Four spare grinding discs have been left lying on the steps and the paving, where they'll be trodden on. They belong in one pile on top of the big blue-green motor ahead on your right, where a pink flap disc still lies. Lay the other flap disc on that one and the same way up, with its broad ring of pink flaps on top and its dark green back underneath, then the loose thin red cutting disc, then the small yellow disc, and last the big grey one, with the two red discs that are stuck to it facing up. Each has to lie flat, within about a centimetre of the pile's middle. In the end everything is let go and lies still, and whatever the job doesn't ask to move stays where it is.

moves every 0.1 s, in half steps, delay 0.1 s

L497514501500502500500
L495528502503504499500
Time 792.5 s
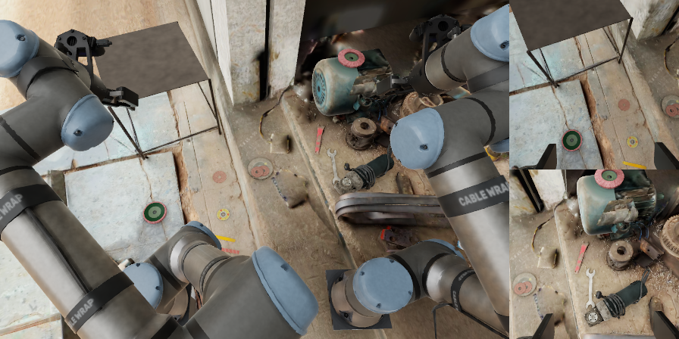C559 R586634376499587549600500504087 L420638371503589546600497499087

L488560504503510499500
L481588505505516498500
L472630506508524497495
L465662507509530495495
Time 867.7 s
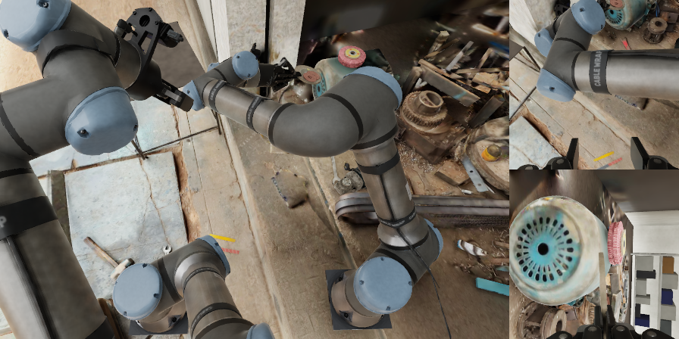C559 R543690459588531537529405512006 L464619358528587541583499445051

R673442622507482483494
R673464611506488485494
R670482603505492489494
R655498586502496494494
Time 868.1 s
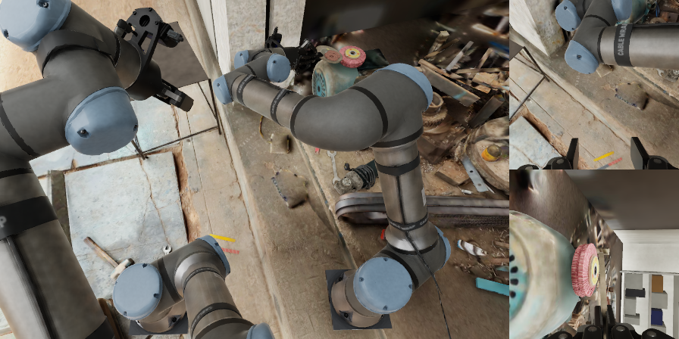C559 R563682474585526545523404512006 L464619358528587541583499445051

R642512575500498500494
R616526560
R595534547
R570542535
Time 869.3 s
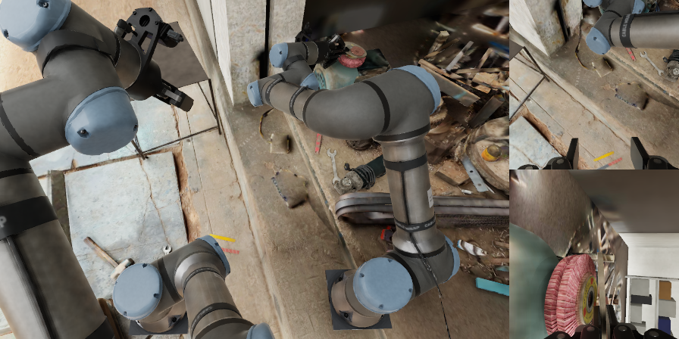C559 R588690487583531545527405515013 L464619358528587541583499445051

R491516494484502528500
R480514490490500520500
R472510484494500515500
R468506483497500507500
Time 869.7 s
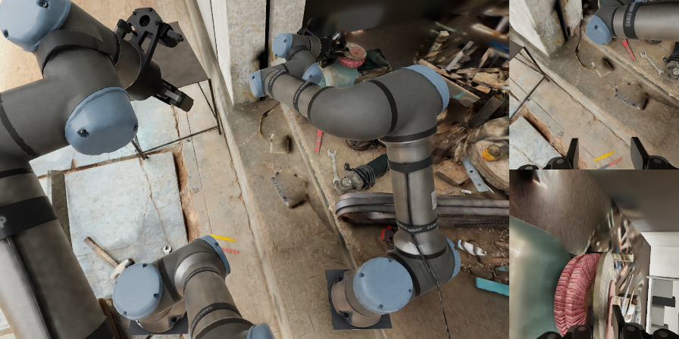C559 R587691487580543542538410521020 L464619358528587541583499445051

R466504484
R475504488
R482502491
R489502495
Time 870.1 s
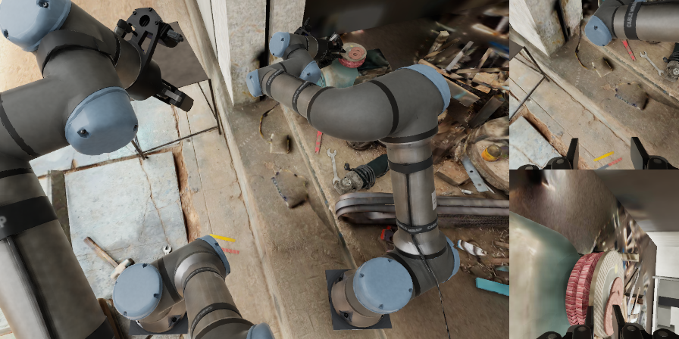C559 R583691485579545542540411521020 L464619358528587541583499445051

R494502498
R496502498
hold
hold
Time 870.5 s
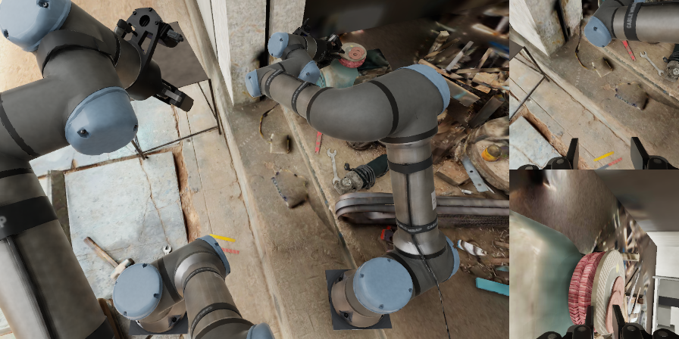C559 R582691484579545542540411521020 L464619358528587541583499445051

R488496493
R477492488
R450478473
R427466462
R408456450
R396448443
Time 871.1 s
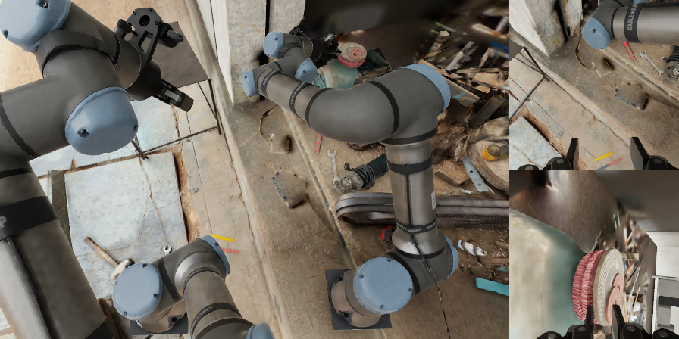C559 R577689482579545542540411522020 L464619358528587541583499445051

R400450444
R408454450
R427462462
R445472471
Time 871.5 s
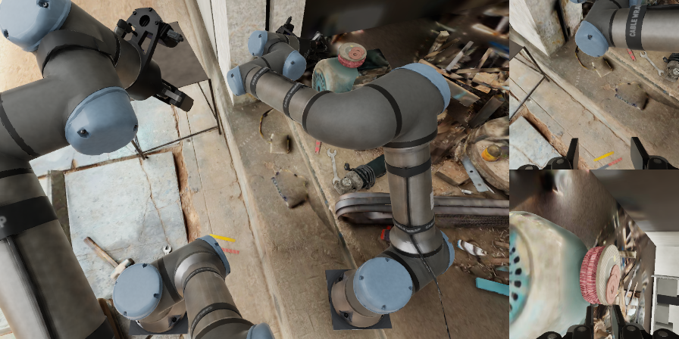C559 R565683475579545542540411522020 L464619358528587541583499445051

R464482481
R479488489
R487494495
R493496497
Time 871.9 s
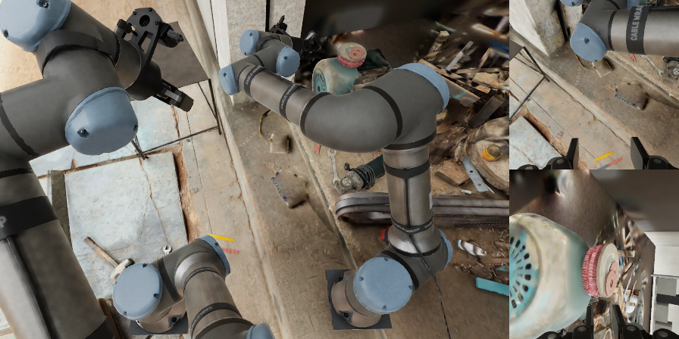C559 R560681472579545542540411522020 L464619358528587541583499445051

R496498498
hold
hold
hold
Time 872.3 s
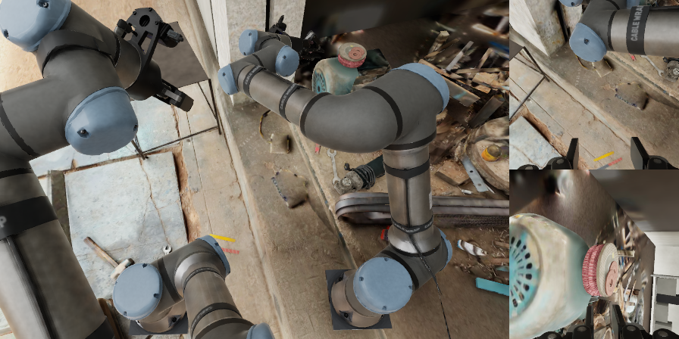C559 R560680472579545542540411522020 L464619358528587541583499445051

hold
hold
hold
hold
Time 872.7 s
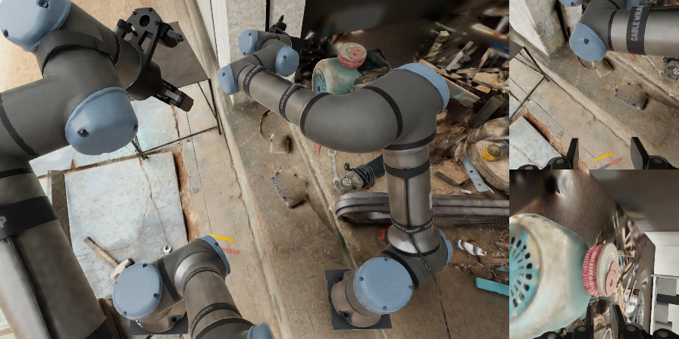C559 R560680472579545542540411522020 L464619358528587541583499445051

hold
hold
hold
hold
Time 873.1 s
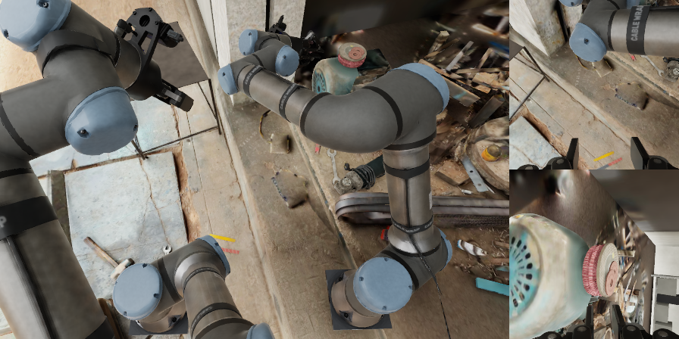C559 R560680472579545542540411522020 L464619358528587541583499445051

hold
hold
hold
hold
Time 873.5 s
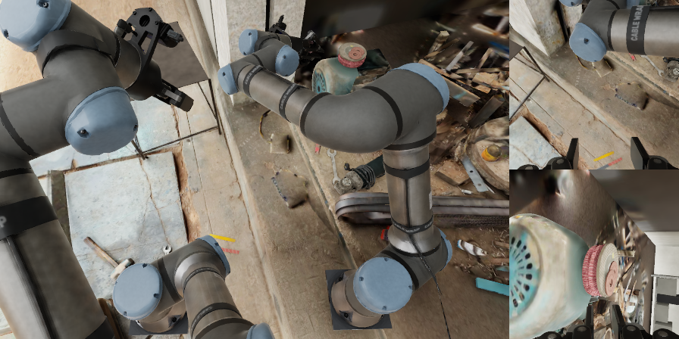C559 R560680472579545542540411522020 L464619358528587541583499445051

done
